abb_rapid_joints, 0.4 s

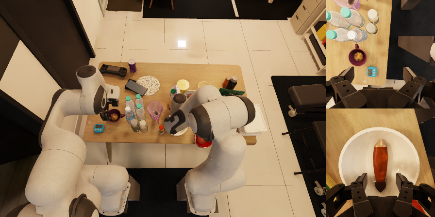R joints 7 16 9 -152 -11 168 95, 394 -114 87, 0 0 -100, -92 39 0, 52. L joints 0 -40 1 -153 0 113 44, 334 251 384, 1 -1 -100, -100 -3 -1, 85. Camera -97 -11 1257, 45 -2 -89, 0 -100 2
T_ROB_R: MoveAbsJ [7.5,16.3,9.2,-151.7,-11.2,167.7,95.1], vmax, fine, tool0;
T_ROB_R: g_MoveTo 51.5;
T_ROB_L: MoveAbsJ [-0.4,-40.3,1.0,-153.4,-0.1,113.5,43.9], vmax, fine, tool0;
T_ROB_L: g_MoveTo 85.0;

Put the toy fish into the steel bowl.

T_ROB_R: MoveAbsJ [8.3,18.0,8.0,-151.1,-12.3,168.9,95.7], vmax, fine, tool0;
T_ROB_R: g_MoveTo 52.0;
